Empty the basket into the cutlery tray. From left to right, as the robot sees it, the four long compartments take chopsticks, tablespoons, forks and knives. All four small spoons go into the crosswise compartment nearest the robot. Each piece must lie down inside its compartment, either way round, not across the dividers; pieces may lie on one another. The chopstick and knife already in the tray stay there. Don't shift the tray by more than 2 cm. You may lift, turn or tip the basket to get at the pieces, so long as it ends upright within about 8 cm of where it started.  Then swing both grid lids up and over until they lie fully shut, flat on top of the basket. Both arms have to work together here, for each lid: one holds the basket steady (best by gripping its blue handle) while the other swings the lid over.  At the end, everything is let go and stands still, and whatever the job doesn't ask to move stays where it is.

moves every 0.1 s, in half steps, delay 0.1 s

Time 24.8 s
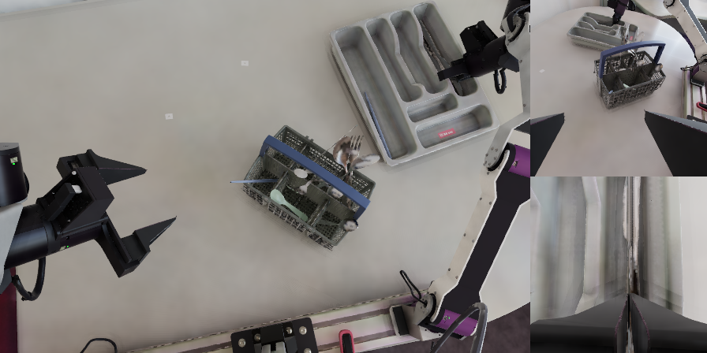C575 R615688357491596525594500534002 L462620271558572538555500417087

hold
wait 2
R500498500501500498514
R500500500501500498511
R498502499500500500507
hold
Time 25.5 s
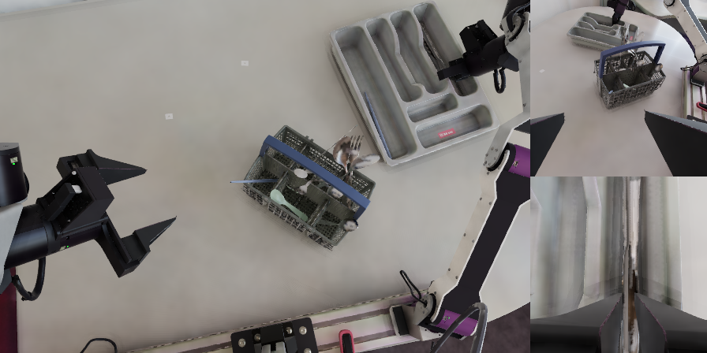C575 R615688357492596526594499535012 L462620271558572538555500417087

hold
hold
R502458489501496498500
R505416482503492495500
R505390470509480489500
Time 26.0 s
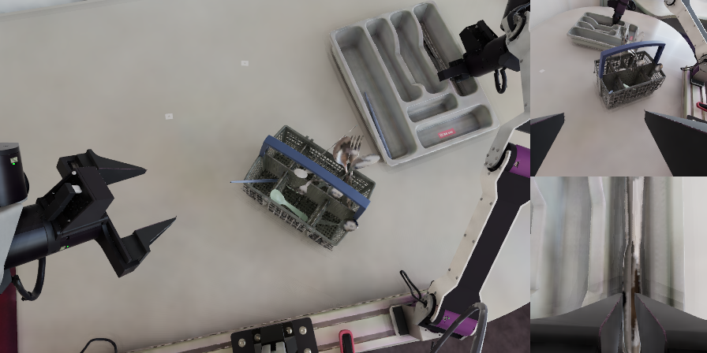C575 R614683355492597525593498538012 L462620271558572538555500417087

R504388464513470484500
R497412453511470483510
R491432451511470483510
R480448446511468483514
R471454445511468483509
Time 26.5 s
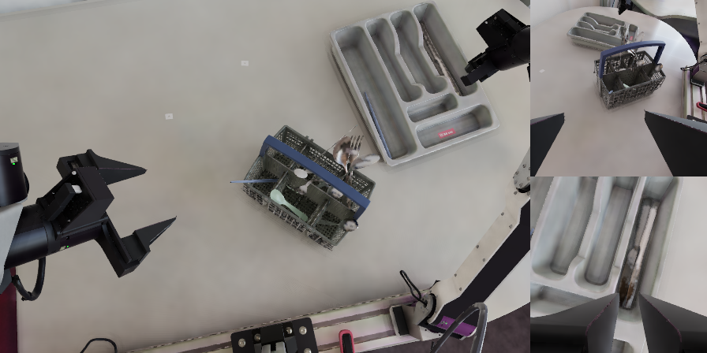C575 R613663346497594534577480561025 L462620271558572538555500417087

R460458443511470483509
R450462444510468485505
R464476460507478490500
R464478460507482490500
R457478456509476487500
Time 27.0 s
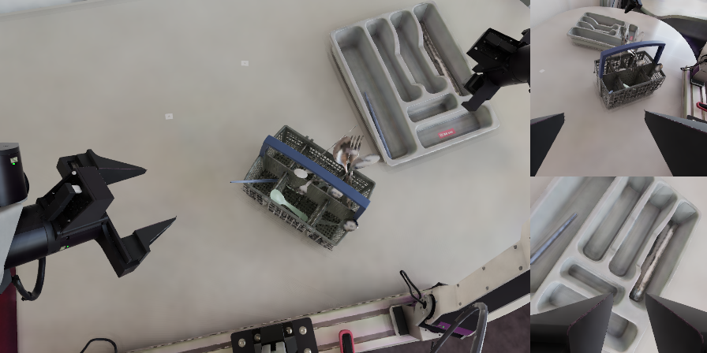C575 R605655336500591541558466574034 L462620271558572538555500417087

R457482460507478490500
R457478460509480489500
R453480455509476487500
R453484458507478490500
R452482460509478489500
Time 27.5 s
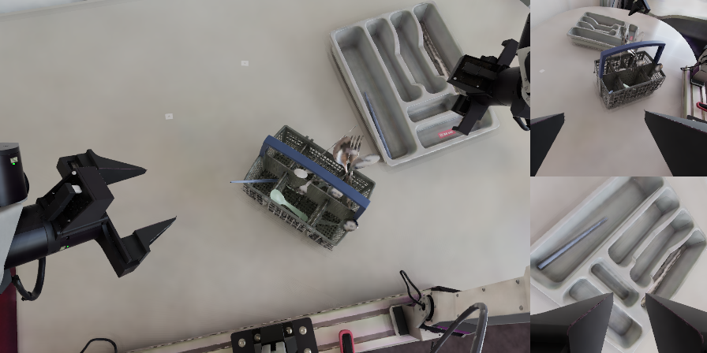C575 R594651326500589546538457582034 L462620271558572538555500417087

R450484456509474487500
R455486459507478490500
R457486460509478489500
R450484456510474485500
R457488463507478490500
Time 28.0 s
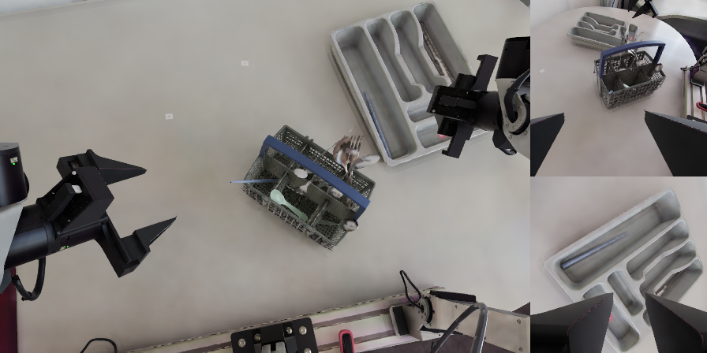C575 R583648317500585552515449584034 L462620271558572538555500417087

R457486463509476489500
R452486457511472486500
R459490464507478490500
R462488463508478491500
R454488456509474487500
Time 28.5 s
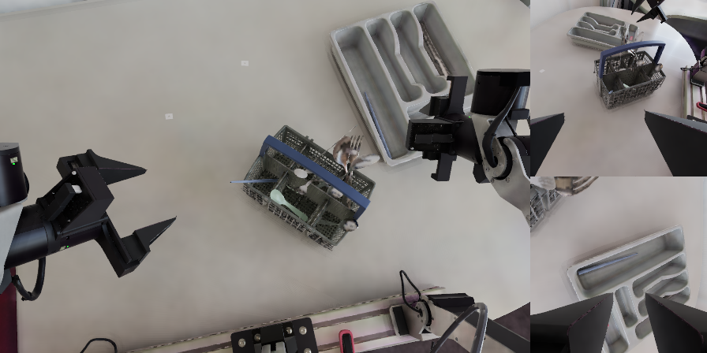C575 R574645309497582557494443582034 L462620271558572538555500417087

R461490465507478490500
R461488465509478489500
R454488456509474487500
R460490462507478490500
R463490464508480491500
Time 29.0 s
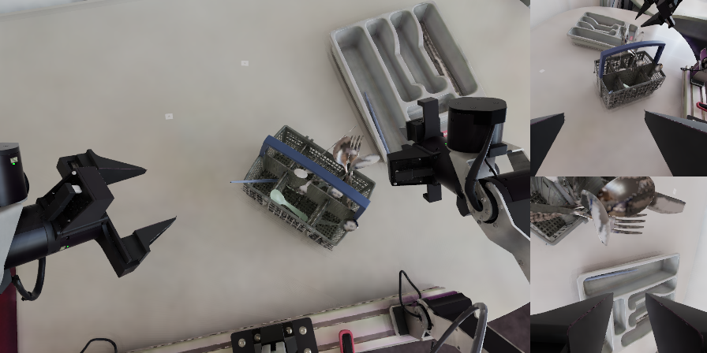C575 R563642300492578562472439574034 L462620271558572538555500417087

R460492462508478488500
R458492461507476490500
R477494476504486493500
R484494480503490495500
R481496481503490495500
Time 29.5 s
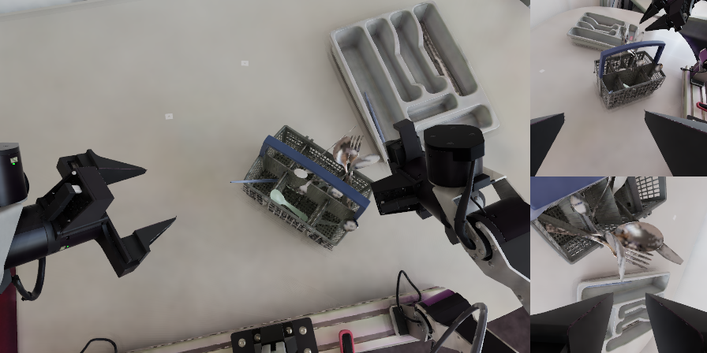C575 R556640294489576564458438566034 L462620271558572538555500417087

R480496480503488495500
R485498483502490494500
R488498485500492496500
R489496488502494497500
R489496488502494497500
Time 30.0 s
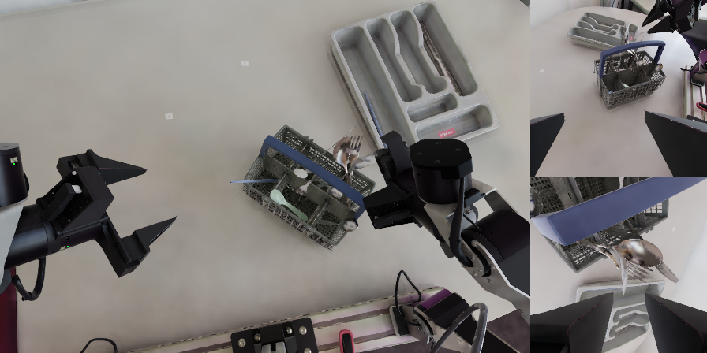C575 R552639291487575565451438561034 L462620271558572538555500417087

R489498488502492497500
R490500489502494497500
R495500492
R498500496
hold
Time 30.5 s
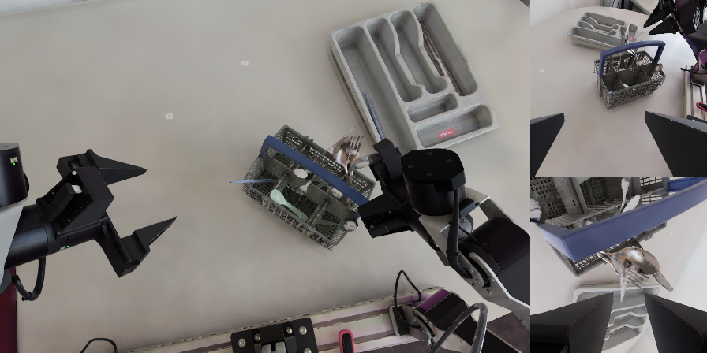C575 R549639289486574566447438558034 L462620271558572538555500417087

hold
R501520510499502502500
R500540519499504502500
R499546523
R499544521496504500500
R497534519
